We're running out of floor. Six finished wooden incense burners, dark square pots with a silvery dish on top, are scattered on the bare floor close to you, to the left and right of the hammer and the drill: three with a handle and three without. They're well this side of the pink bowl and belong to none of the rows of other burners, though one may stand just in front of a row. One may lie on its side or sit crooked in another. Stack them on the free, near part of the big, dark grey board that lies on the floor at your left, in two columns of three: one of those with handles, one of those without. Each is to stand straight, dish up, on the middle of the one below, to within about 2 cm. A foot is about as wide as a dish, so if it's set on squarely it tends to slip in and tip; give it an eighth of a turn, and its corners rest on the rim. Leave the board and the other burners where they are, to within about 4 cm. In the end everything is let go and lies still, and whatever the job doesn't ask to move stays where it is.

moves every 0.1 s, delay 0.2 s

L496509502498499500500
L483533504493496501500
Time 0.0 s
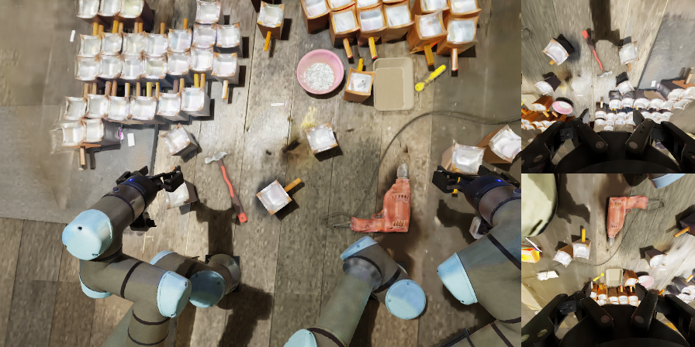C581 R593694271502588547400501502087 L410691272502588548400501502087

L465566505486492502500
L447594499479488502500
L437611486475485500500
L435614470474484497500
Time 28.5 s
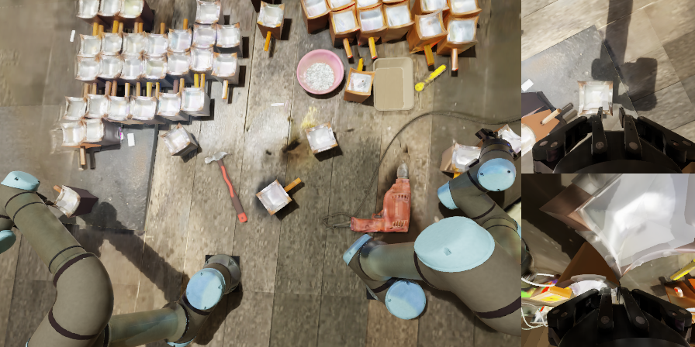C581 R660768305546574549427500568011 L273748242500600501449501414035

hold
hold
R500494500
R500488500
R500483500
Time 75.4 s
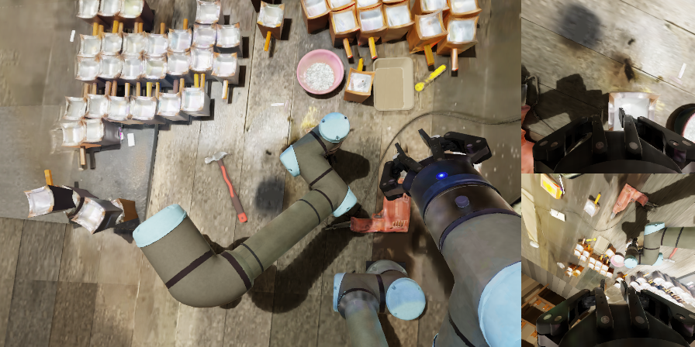C581 R543624274500582558415531457035 L521770295500600500469500595032

L500501500500500500485
L499501500500500500489
L499501500500500500489
L499501500500500500489
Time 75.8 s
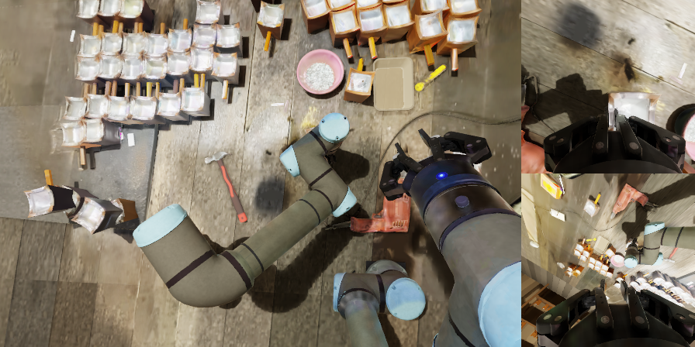C581 R543624274500582558415531457035 L521770296500600500469500595011

L499500500
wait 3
L499495500
L499489500
L499483500
L500481501
L501481501
L501481501
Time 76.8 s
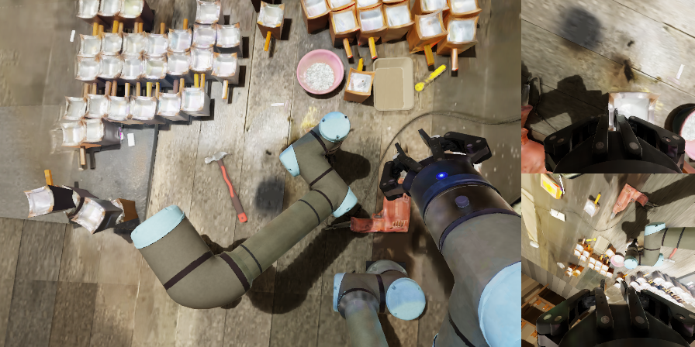C581 R543624274500582558415531457035 L521765295499600500469500595011

L500480501
L500481500
L500481500
L500481501
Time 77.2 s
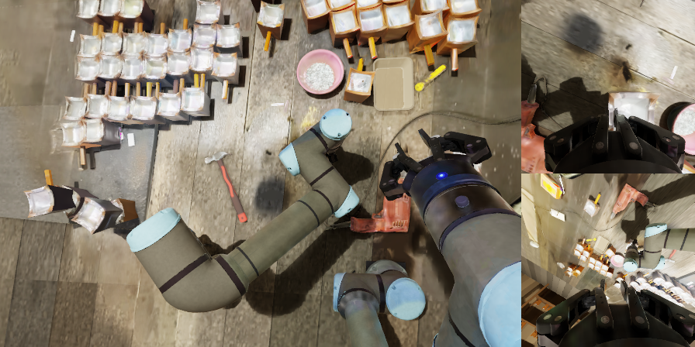C581 R543624274500582558415531457035 L521760295499600500469500595011

L501480501
L501481501
L500481500
L500481500
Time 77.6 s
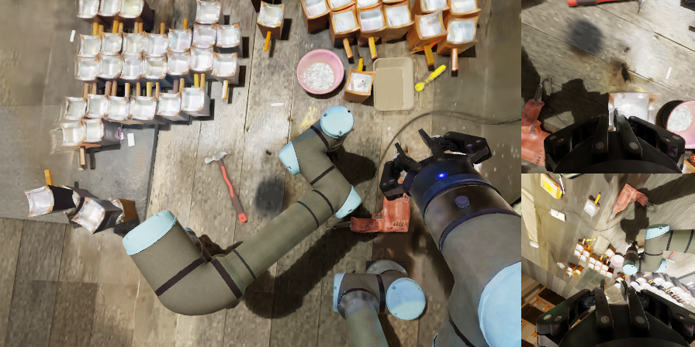C581 R543624274500582558415531457035 L521754295499600499469500595011

L500481500
L500481501
L500487501
L500493501
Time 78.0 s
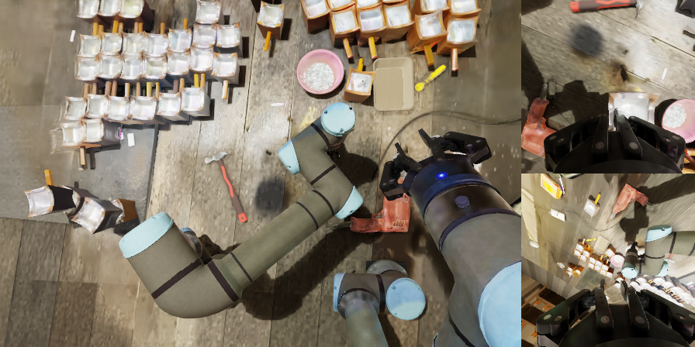C581 R543624274500582558415531457035 L521748295499600499469500595011

L500498500
L500498500
L500498500
L500498501
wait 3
L496498503
L484494510500497500490
L465489520500493500490
L444483530500488500490
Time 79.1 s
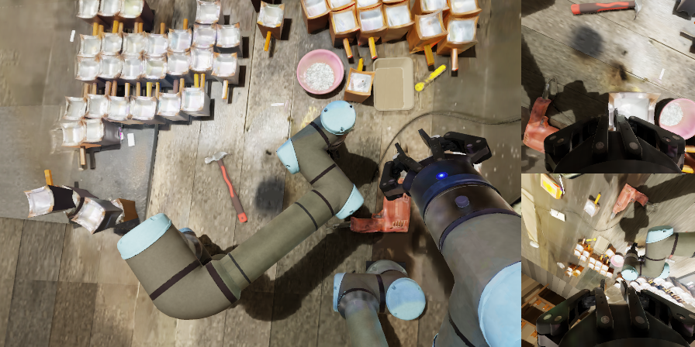C581 R543624274500582558415531457035 L518745298500600500467500594011

L425478535501485500490
L407472537501482500490
L390469535501479500490
L375467529500476500490
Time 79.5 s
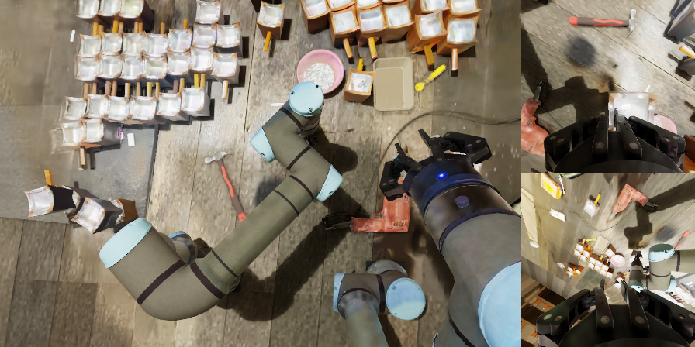C581 R543624274500582558415531457035 L495738309500600501453499588011

L364463519500474500490
L356461506500473501490
L352460491500472501490
L351461475500471501490
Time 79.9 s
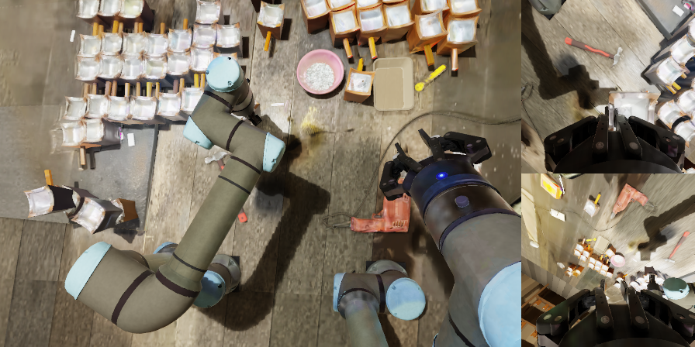C581 R543624274500582558415531457035 L447725317500600501427499569011

L405475479500481500490
L409475469500481500490
L403473456500479500490
L371463431500471501490
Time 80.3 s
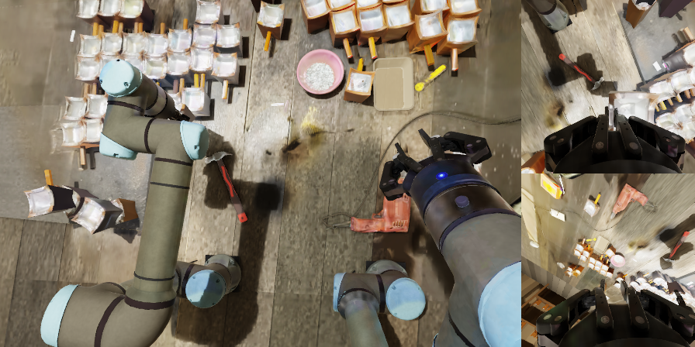C581 R543624274500582558415531457035 L407715311499600500411499546011

L386465421500472501490
L401467415500473501490
L417471413500475500490
L433474415500477501490
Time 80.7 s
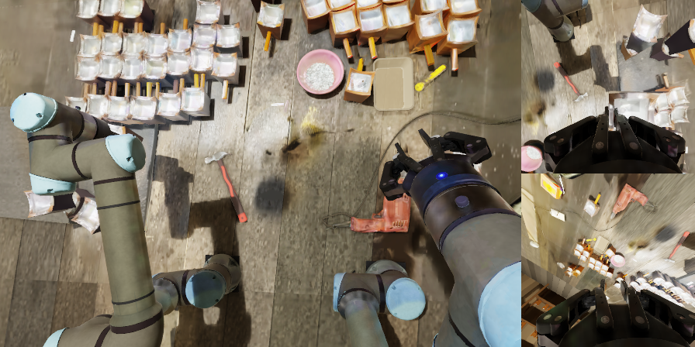C581 R543624274500582558415531457035 L363702284498600500401498512011

L447477420500480501490
L461481429500482501490
L472485441500486500490
L482489455500489500490
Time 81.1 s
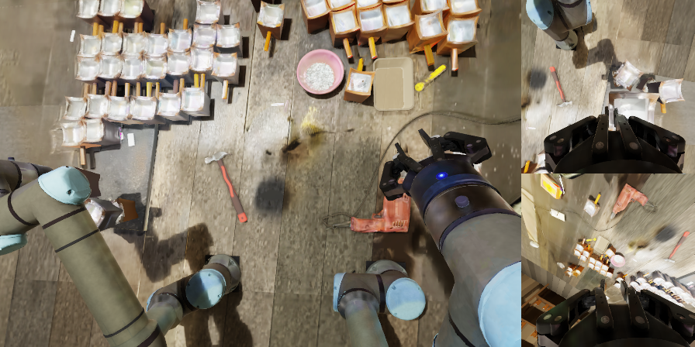C581 R543624274500582558415531457035 L342693255497600499401497485010

L490493473500494500490
L496497488
L499500497
hold
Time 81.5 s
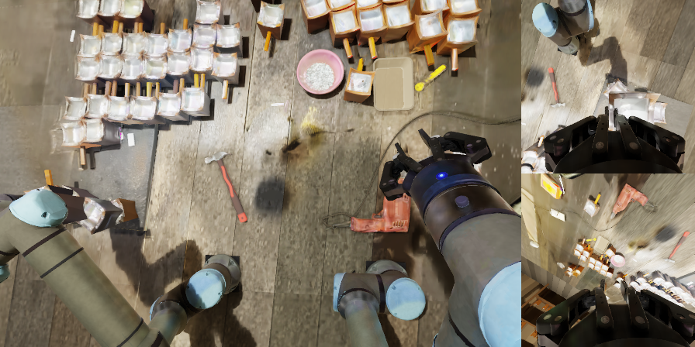C581 R543624274500582558415531457035 L337690243497600499403497476010

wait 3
L500505498
L501509495
L501513494
L501513494
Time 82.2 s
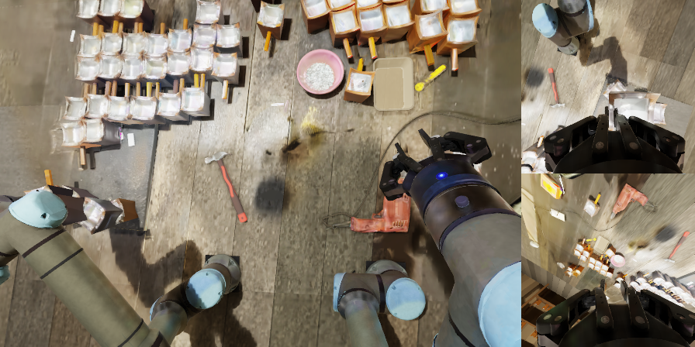C581 R543624274500582558415531457035 L337691242497600499403497476010

L501514495
L501513495
L501514496
L501514497
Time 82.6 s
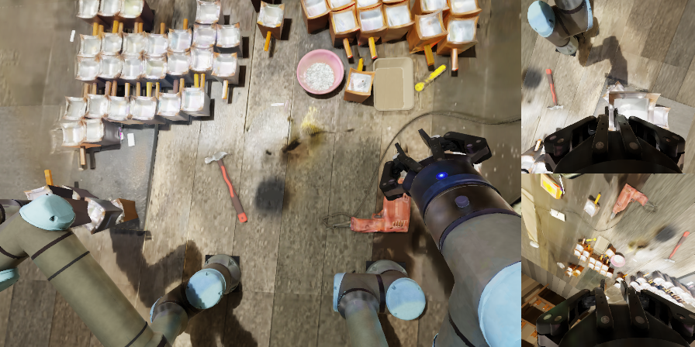C581 R543624274500582558415531457035 L337696240497600499403497476010

L501515498
L500514499
L500511500
L500509500
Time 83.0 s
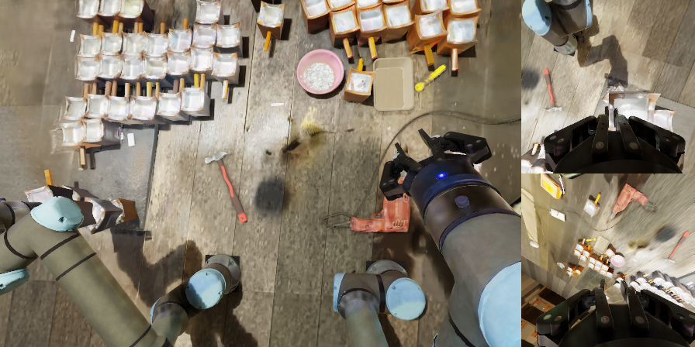C581 R543624274500582558415531457035 L337701239497600499403497476010

L500506500
L500505500
L500503500
L500503500
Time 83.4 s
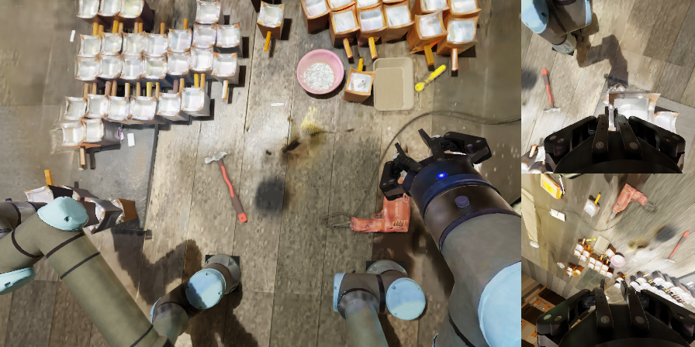C581 R543624274500582558415531457035 L337704239497600499403497476011

L500501500500500500525
L500500500500500500525
L500500500500500500525
L500500500500500500512
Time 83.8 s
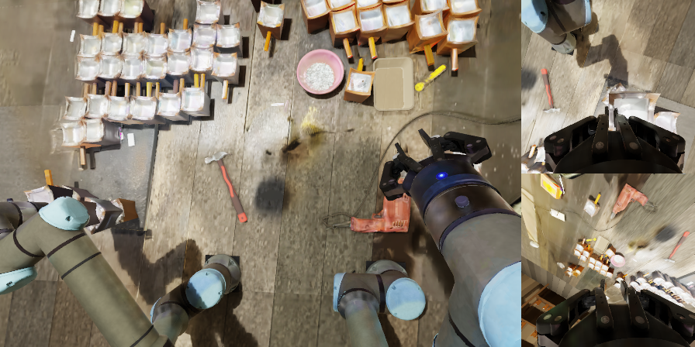C581 R543624274500582558415531457035 L337705239497600499403497476023

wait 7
L500495500
L500489500
L500485500
L500485501
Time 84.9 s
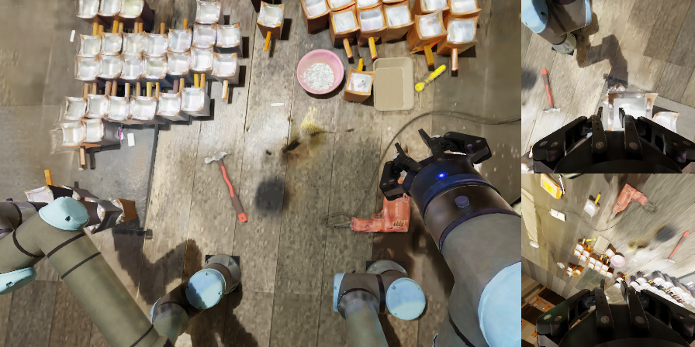C581 R543624274500582558415531457035 L337703239497600499403497476035

L500486502
L499485503500500499500
L499486505500500498500
L499486506
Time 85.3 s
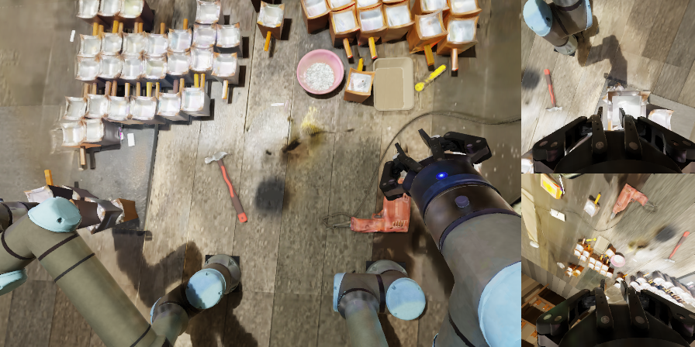C581 R543624274500582558415531457035 L337697240497600499403497476035

L499488508501500498500
L498489509
L498490511
L497489510
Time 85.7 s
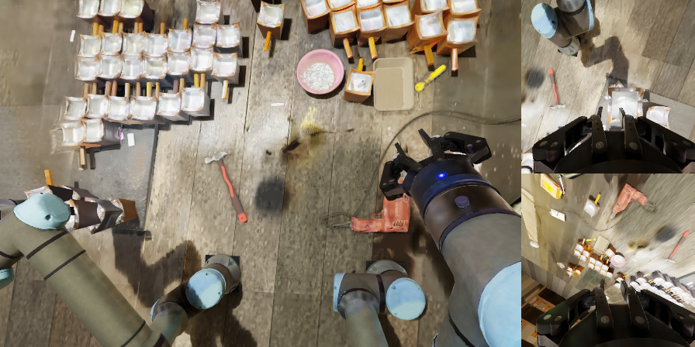C581 R543624274500582558415531457035 L337693242499600500403499476035

L499493507
L499497504
hold
hold
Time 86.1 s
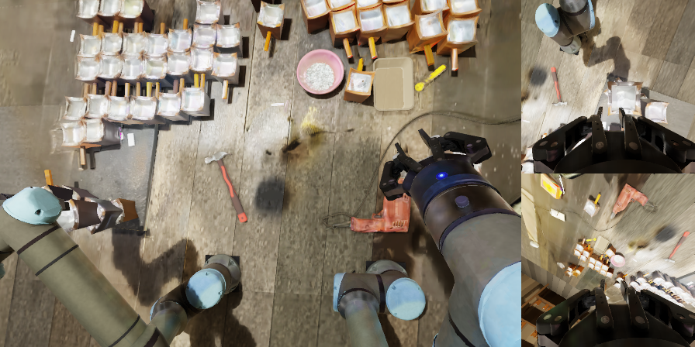C581 R543624274500582558415531457035 L336690245499600500403499476035

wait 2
L501500505
L503501517500503499500
L507501536501507499500
L513502558502512500500
L522502577503515500500
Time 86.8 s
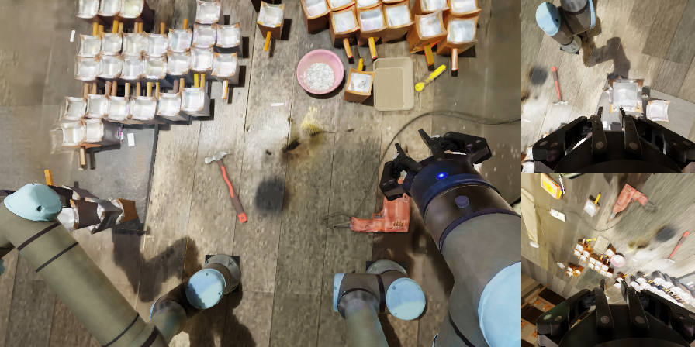C581 R543624274500582558415531457035 L337690250500600500402500479035

L534504594503518500500
L548506607504521500500
L566510618505524500500
L587513624505527499500
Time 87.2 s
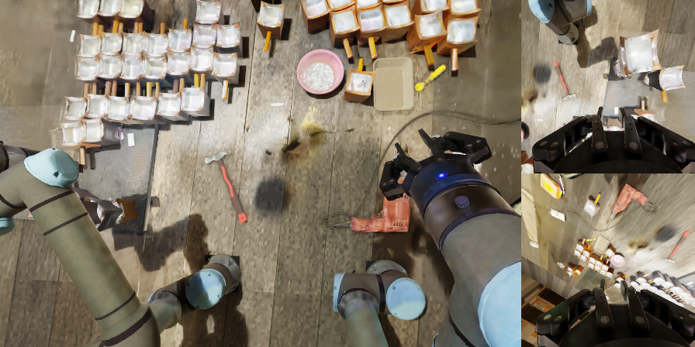C581 R543624274500582558415531457035 L348691282501600504400501500035

L562510580503518499500
L578512579503519499500
L604517586504522498500
L595515577503520498500
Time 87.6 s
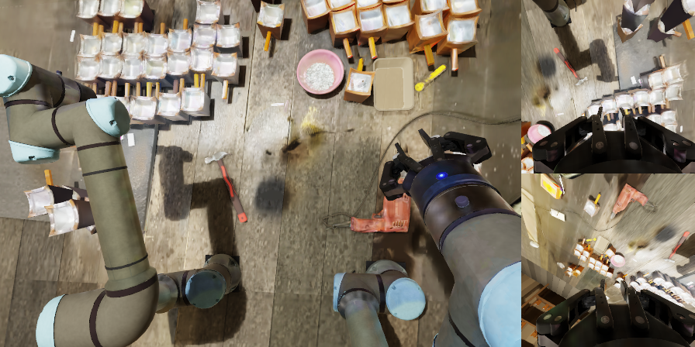C581 R543624274500582558415531457035 L380696320504600509405501530035

L608518568503521498500
L636522566503524498500
L624520558503521498500
L633523543503521498500
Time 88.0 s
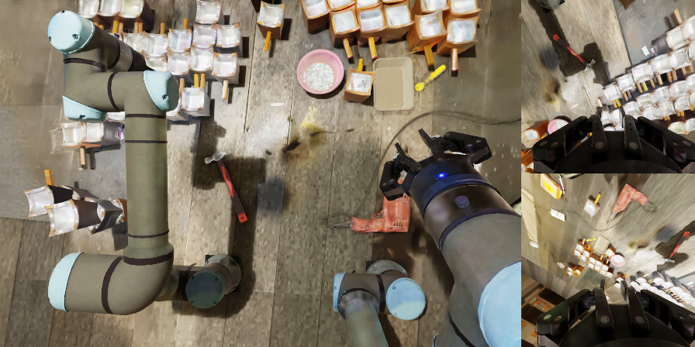C581 R543624274500582558415531457035 L418702345509599511415502553035

L660529532504525497500
L644526527503522498500
L646528508502522497500
L667533492502524497500
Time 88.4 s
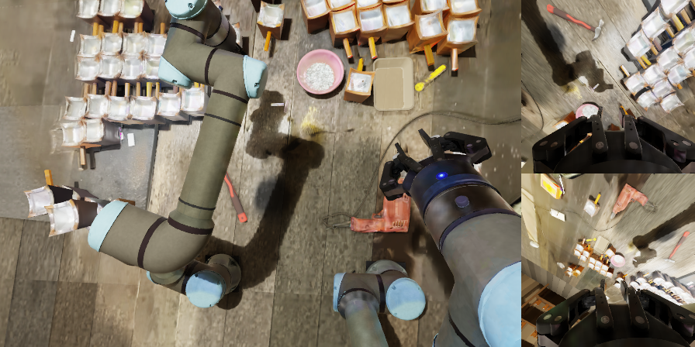C581 R543624274500582558415531457035 L473712357516598512435501576035

L650530490502522497500
L644531473502520497500
L656536454502522496500
L639531457502520497500
